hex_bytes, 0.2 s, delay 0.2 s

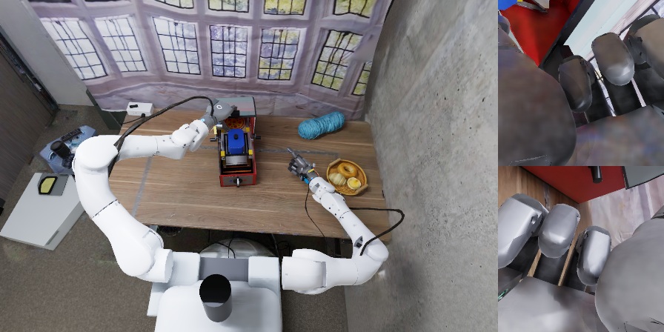R 214 1176 789, -83 -17 54, -12 -88 -46, 83, tips -57 -118 237, -55 -218 237, -15 -137 142, 7 -135 145, 23 -142 130. L -65 981 823, 11 91 40, 25 -42 87, 71, tips -45 125 233, -46 211 234, -12 139 145, 10 140 147, 28 145 133. Camera 1350, 2 86 52, 100 -2 0

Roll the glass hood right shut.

80080080080080080019D8008008008008008008008008008008008008008008007A56F37F07C87E681D432800800800800800800800800800800800800800800800
